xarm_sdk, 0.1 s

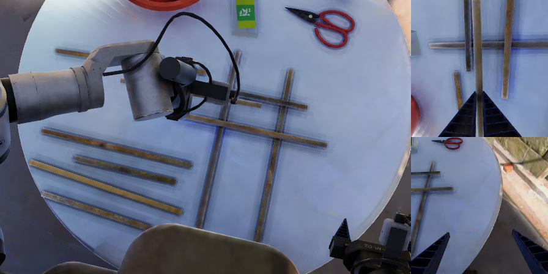R 244 -315 131, 71 0 -71, 1 -100 0, 103. L 449 88 67, 25 -22 -94, -97 -3 -25, 11. Camera 136 -15 1143, 21 5 -98, 21 -98 0
right.set_servo_cartesian([244.1, -314.5, 130.8, 179.9, -45.0, 0.5])
right.set_gripper_position(847)
left.set_servo_cartesian([448.7, 87.6, 66.9, -165.3, -13.0, -91.6])
left.set_gripper_position(91)

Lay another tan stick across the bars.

right.set_servo_cartesian([244.1, -314.4, 130.9, 179.9, -45.0, 0.5])
right.set_gripper_position(848)
left.set_servo_cartesian([447.4, 53.8, 65.6, -164.4, -13.0, -92.4])
left.set_gripper_position(0)
